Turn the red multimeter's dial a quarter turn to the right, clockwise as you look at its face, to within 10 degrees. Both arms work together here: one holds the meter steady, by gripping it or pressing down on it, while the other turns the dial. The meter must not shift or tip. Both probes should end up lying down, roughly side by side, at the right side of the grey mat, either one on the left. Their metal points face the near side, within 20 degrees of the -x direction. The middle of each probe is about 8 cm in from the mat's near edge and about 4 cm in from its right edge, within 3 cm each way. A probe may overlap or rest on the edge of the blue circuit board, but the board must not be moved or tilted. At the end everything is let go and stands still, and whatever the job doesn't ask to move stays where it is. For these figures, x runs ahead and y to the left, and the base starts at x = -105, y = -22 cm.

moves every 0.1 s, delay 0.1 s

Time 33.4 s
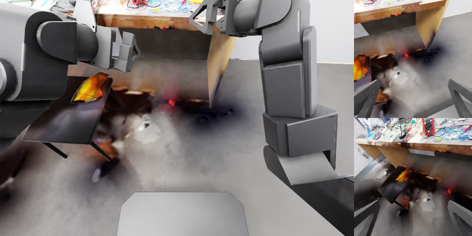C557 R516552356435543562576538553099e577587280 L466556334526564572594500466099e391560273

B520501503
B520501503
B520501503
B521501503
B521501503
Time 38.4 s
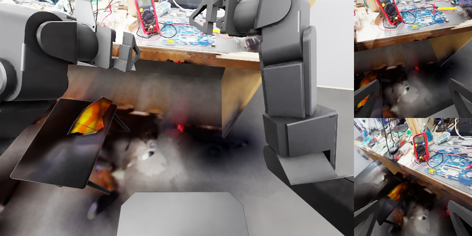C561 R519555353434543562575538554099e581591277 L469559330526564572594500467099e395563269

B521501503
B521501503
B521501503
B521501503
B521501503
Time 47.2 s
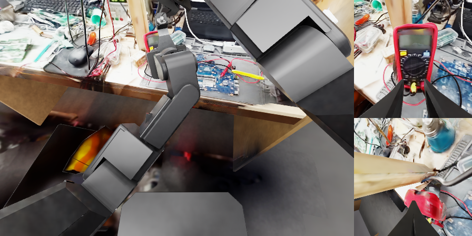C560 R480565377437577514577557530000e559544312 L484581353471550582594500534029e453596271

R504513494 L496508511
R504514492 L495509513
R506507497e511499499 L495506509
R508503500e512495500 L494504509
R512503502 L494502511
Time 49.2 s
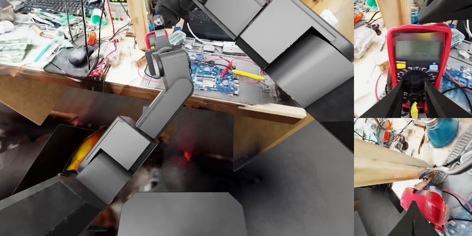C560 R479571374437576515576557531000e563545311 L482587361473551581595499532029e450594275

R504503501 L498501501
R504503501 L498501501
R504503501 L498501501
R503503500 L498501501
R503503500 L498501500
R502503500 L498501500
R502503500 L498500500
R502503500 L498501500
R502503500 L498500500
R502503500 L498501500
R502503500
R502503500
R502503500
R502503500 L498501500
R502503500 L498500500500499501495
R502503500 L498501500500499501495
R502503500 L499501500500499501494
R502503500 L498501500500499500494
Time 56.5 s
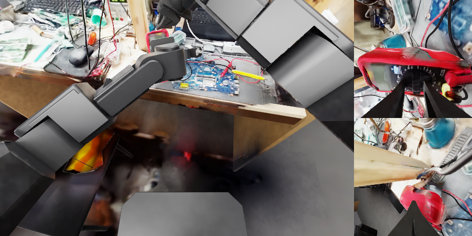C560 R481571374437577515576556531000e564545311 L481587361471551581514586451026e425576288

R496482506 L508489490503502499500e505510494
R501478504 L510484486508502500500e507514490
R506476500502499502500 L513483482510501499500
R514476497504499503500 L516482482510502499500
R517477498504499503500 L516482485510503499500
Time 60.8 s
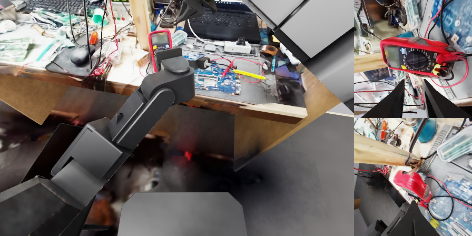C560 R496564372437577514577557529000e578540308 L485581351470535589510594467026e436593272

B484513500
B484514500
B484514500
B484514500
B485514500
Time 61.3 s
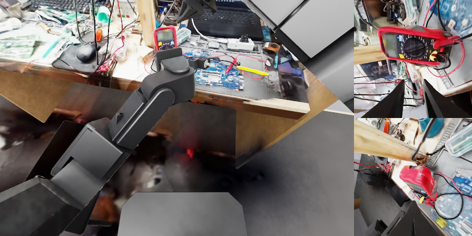C560 R498565371437577513576557530000e581540309 L487581350469535588511594467026e439594272

B485513500
B485513500
B484513500
B484513500
B484514500
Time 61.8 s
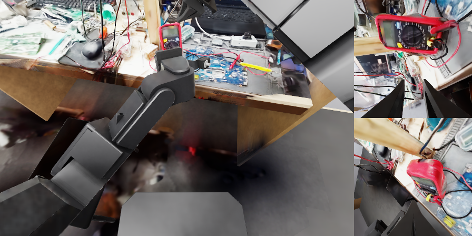C559 R501560373437577514577557530000e583536310 L490577352470535589510594467026e441589274

B484514500
B484514500
B485514500
B485513500
B485513500
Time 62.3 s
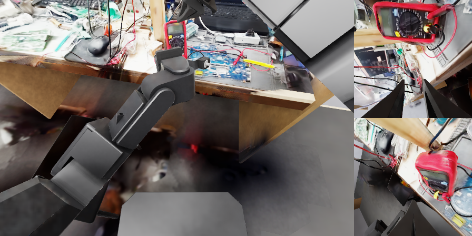C560 R495566370437577513576557530000e578542307 L484583348469535589511594467026e436595270

B484513500
B488510500
B492507500
B495504500
hold
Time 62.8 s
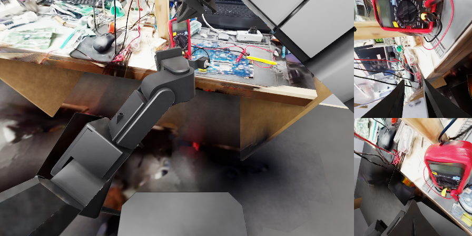C559 R499564369437577514576557530000e581539306 L487580347470535589510594467026e439593269

hold
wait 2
R516502500502495495514
R531503500503490491509
R533503505502494492507
R545507511502497491506
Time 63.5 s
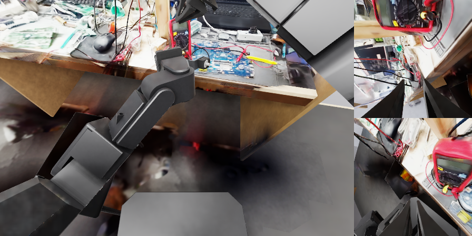C559 R502562367440579508575552541009e583536306 L488580348470535589510594467026e439593270

R546510507502492489506e522478496
R539508507502496491500e519477497
R543506509502497491507
R544509504502491490507
R539511505501495491505
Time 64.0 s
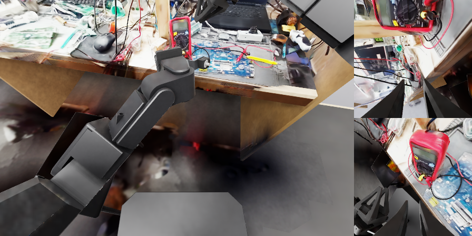C559 R516564367450586501571540558019e590528305 L488580348470535589510594467026e439593270

R543511508501497491506e515481495
R545512505503493490506e514478496
R544510507502496490500
R545514506501496491500
R544517504502493490500
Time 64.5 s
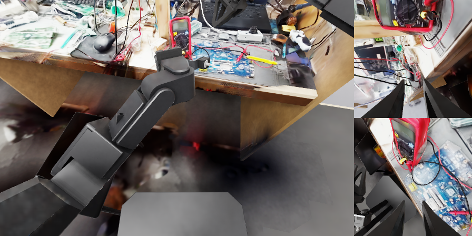C559 R530568368461592498565529570024e593522304 L488580348470535589510594467026e439593270

R542515504501496491500e509485496
R545516505501496491500e508483497
R549516505503494489500
R545517505502496491500
R546519503501496491500
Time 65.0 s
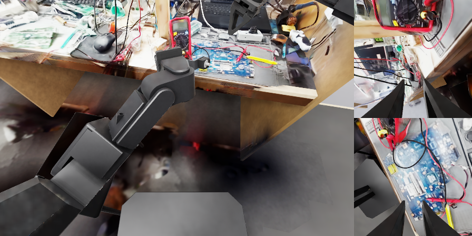C559 R545574369473596497556518581024e594518303 L488580348470535589510594467026e439593270

R548522503501494490500e502492499
R545520501501495491500e501490499
R549517503501496490500
R547514503502494491500
R544516503502497492500
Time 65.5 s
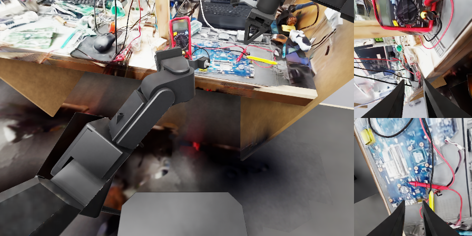C559 R561582370487599498542507590024e594516304 L488580348470535589510594467026e439593270

R530512500500499494500
R526511499500499495500e499496500
R526512499501498495500e498496501
R529509499500498492500
R523504501500498495500
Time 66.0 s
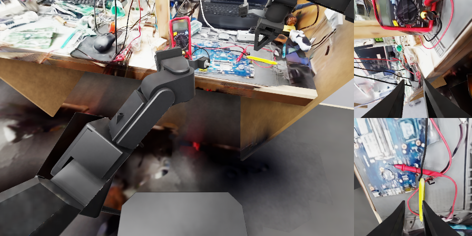C559 R570587370494600499536503593024e593515304 L488580348470535589510594467026e439593270

R520504502501499496500
R517505501501500496500
R513505499500499497500
R514505499500499497500
R515506500500499496500
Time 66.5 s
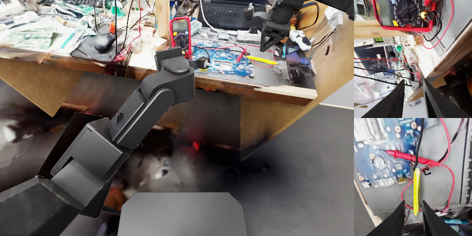C559 R575589371497600501533500594024e592515304 L488580348470535589510594467026e439593270

R513506499500499497500
R509504499
R505504498
R505503498
R505504498
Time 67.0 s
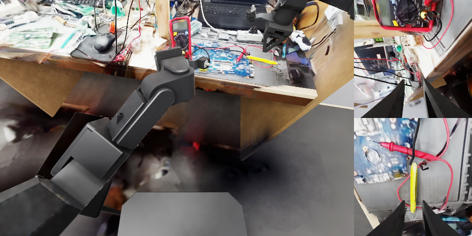C559 R577589371498600501532500595024e592515304 L488580348470535589510594467026e439593270

R505503498
R505503498
R503501499
R503501499
R502500499
R502500499
hold
R504510499500501500500
R507520498500503500500
R505525497
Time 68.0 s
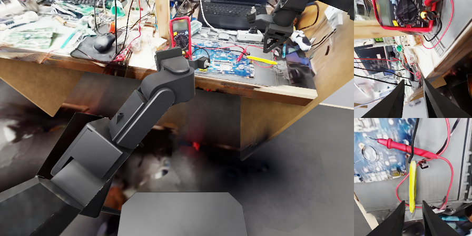C559 R578592371499600502533498594024e592516304 L488580348470535589510594467026e439593270

R504525496
R503517499
R498512500
R495509500
R495509499
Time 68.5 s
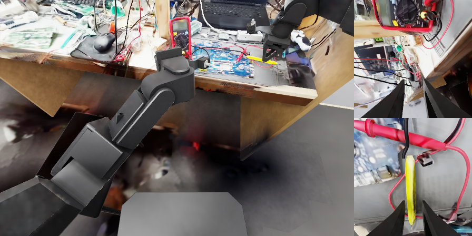C559 R581599370499600501535499594024e592520305 L488580348470535589510594467026e439593270

R496506500
R496504500
R496503500499499500495
R496502500499499500495
R496502501500500499494
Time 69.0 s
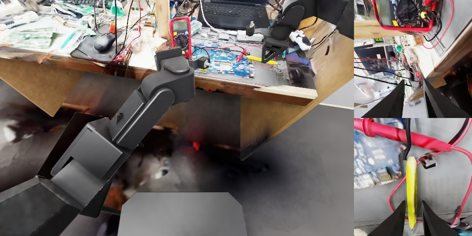C559 R581600370500600501535499594020e591521305 L488580348470535589510594467026e439593270

R495502500500500500494
R495502498499499501494
R496502498499499500494
R497501500500500500495
R498499500500500500495
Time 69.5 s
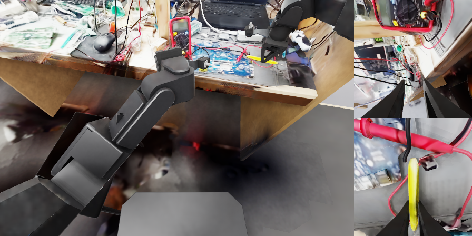C559 R580601370500600501535499594010e590521305 L488580348470535589510594467026e439593270

R499499500500500500495
R499499500500500501495
R500499500500500500495
R503499501500500500507
R505499501
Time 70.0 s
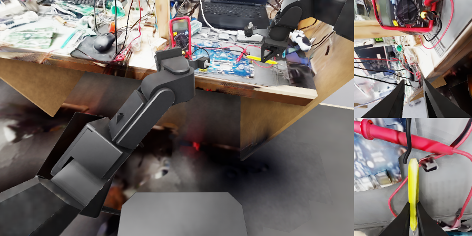C559 R580601370500600500534500594009e590521305 L488580348470535589510594467026e439593270

R509497501
R512496501
R513489500
R515484500
R511475500
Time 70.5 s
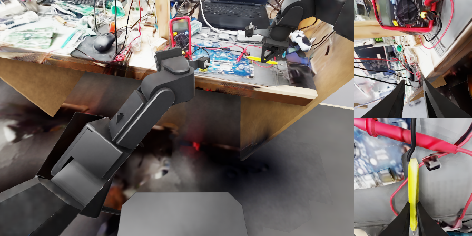C559 R580600369500600499533501594009e590520305 L488580348470535589510594467026e439593270

R511468500
R510476501
R508488501
R507495500
R508496501
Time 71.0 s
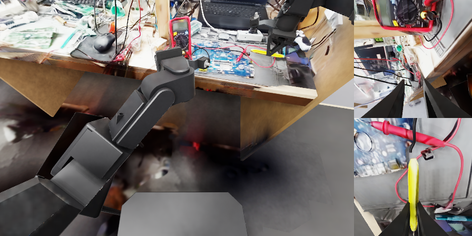C559 R581593369500600499533501595009e594517304 L488580348470535589510594467026e439593270

R508496501
R509496501
R508496500
R506497501
R502497501
R499497502
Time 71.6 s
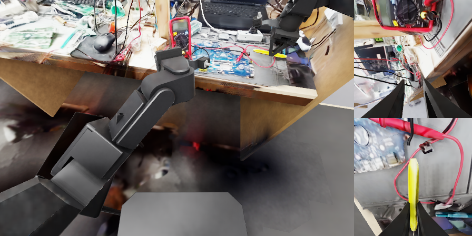C559 R583593369500600500534500594009e595517303 L488580348470535589510594467026e439593270

R499498501
R499498501
hold
hold
R498500499500507500500
R496500497500515500500
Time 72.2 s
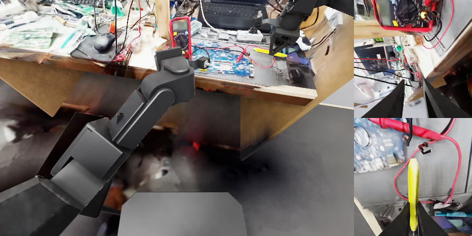C559 R583592370501600501540499592009e596516302 L488580348470535589510594467026e439593270

R495502492499515501500
R495504490499515501500
R494505491499515501500
R491505490499514501500
R492506491499515501500
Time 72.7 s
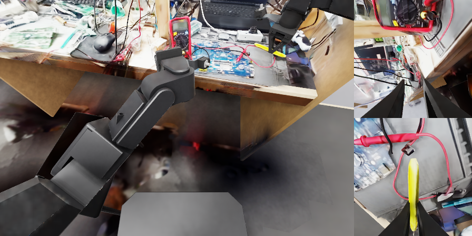C559 R582590369501600503567497574009e603516299 L488580348470535589510594467026e439593270

R492507489498515501500
R494508489498516501500
R494507489498515501500
R494507489498515501500e504497497
R494507490498516501500e502496498
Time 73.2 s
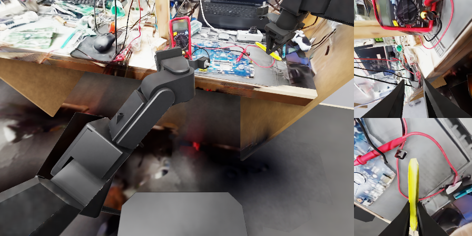C559 R579591367499600502588500548009e606516297 L488580348470535589510594467026e439593270

R497506490498515499500
R496501492499515500500
R497501492499515500500
R495501493499516501500
R494501493500516501500
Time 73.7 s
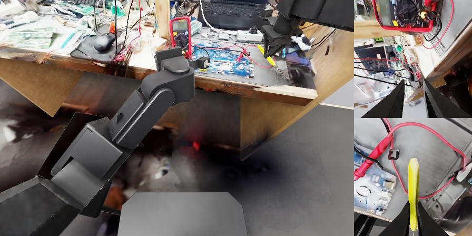C559 R578592365502600501598498518009e606516297 L488580348470535589510594467026e439593270

R494503493500516501500
R493504492499516501500e497498502
R493504493499516501500e495497503
R494507493498512499500
R492508495499510500500
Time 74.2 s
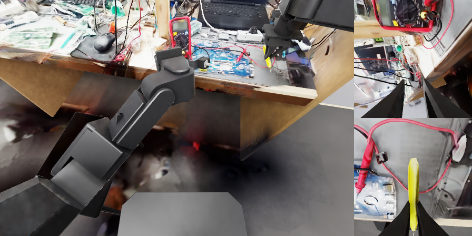C559 R578593362501600501599499485009e606516297 L488580348470535589510594467026e439593270

R490513496499504500500
R487516497
R489519496
R491517496
R493511498
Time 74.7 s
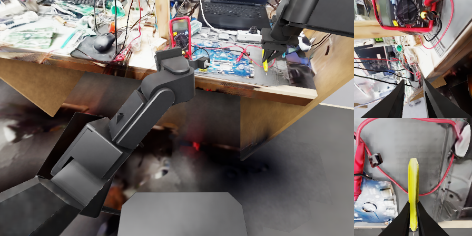C559 R577597362502600501598499481009e605518298 L488580348470535589510594467026e439593270

R494510498
R493512498
R493512497
R493512497
R493510498
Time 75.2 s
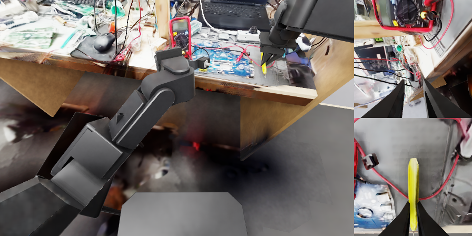C559 R577599362502600501598499481009e605519298 L488580348470535589510594467026e439593270

R493509498
R493508498
R493506498499500501514
R493506498499500501514
R493507497498500500509
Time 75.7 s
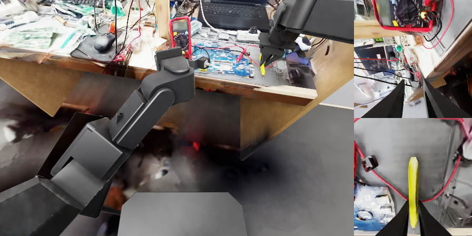C559 R577599362501600502598499481021e604520298 L488580348470535589510594467026e439593270

R494507497
R495506498
R498503499
R501502499
hold
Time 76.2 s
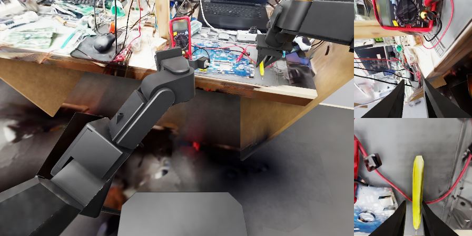C559 R575601362501600501598499481022e603520299 L488580348470535589510594467026e439593270

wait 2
R499488499
R500477499
R499469503
R499464506503501500500
R492476511505508499500
R483488515506512499500
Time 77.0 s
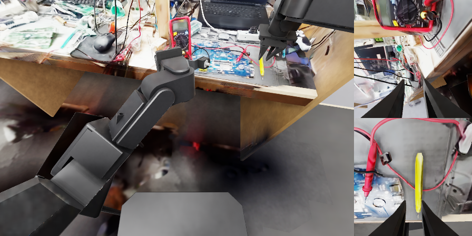C559 R575591363503600501596497473022e601516300 L488580348470535589510594467026e439593270

R475493519506512499500
R474496518505511499500
R482499514504510500500
R492499509502506500500
R495498507501506500500
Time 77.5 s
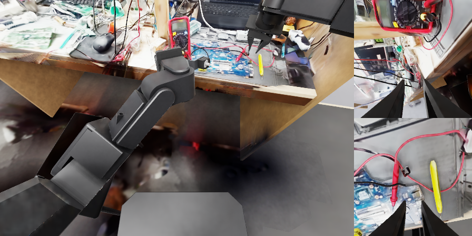C559 R565590370506599508591498458022e593517304 L488580348470535589510594467026e439593270

R495497508502507500500
R491497509503505501500
R491498507502504500500
R493499506501504500500
R494498506502504500500
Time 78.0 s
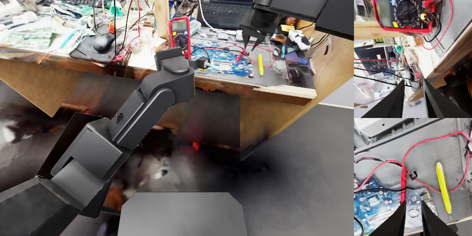C559 R562590373509599510586498449022e588518306 L488580348470535589510594467026e439593270

R494498506502505500500
R495499504501504501500
R496499503
R499498501
R500498501
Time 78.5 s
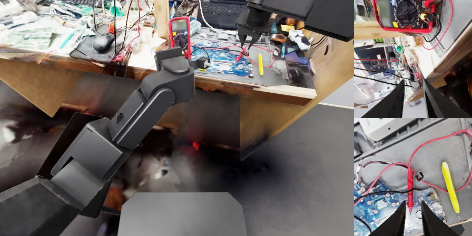C559 R561590374509599511584498445022e585519307 L488580348470535589510594467026e439593270

R500498501
R500498501
hold
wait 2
R498507500
R495515500500499500500
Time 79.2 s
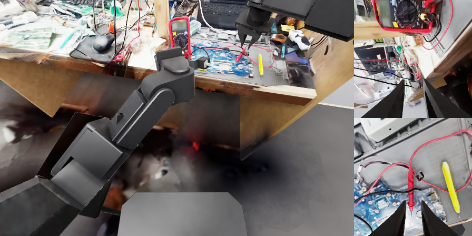C559 R561590375509599512583499445022e585520307 L488580348470535589510594467026e439593270

R494521498
R494520498
R497514500
R499510501
R499507501
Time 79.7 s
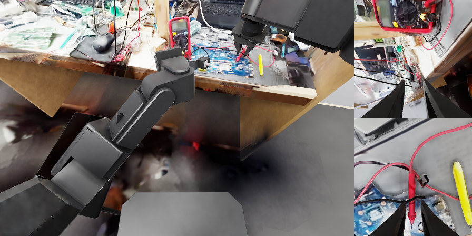C559 R560598374509599511584499445022e584525307 L488580348470535589510594467026e439593270

R498506500
R497502501
R497500501
R497500500501500500495
R497500500501499500495
